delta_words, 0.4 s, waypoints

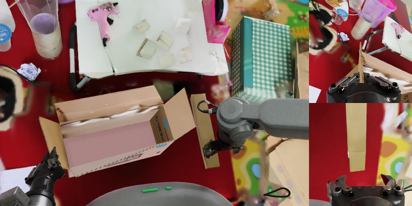R 440 951 194, 27 95 -15, 96 -25 16, 84. L -90 829 163, 3 66 75, 80 -47 38, 8. Camera 1079, 20 91 35, 98 -22 0

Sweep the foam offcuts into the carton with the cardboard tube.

R left 2 down 14 near 2 tipaway 0 open 1 L right 0 close 8
